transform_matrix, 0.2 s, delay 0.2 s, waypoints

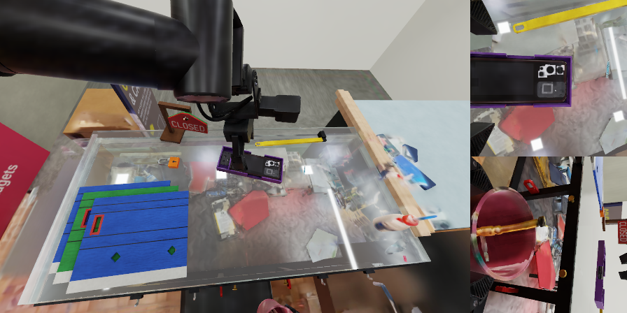R 20 -96 80, 87 35 -35, 38 -93 0, 85. L 413 -59 224, -7 -25 -97, -96 28 0, 103. Camera 164 26 656, 50 -10 -86, -8 -99 7
right matrix: 0.322 0.377 0.868 0.020 0.129 -0.926 0.354 -0.096 0.938 -0.002 -0.347 0.080; gripper: 0.085
left matrix: -0.269 -0.960 -0.071 0.413 -0.927 0.279 -0.250 -0.059 0.260 -0.001 -0.966 0.224; gripper: 0.103

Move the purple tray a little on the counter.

right matrix: 0.319 0.378 0.869 0.024 0.126 -0.926 0.357 -0.086 0.939 -0.005 -0.343 0.071; gripper: 0.063
left matrix: -0.267 -0.961 -0.069 0.414 -0.928 0.276 -0.249 -0.059 0.259 -0.002 -0.966 0.224
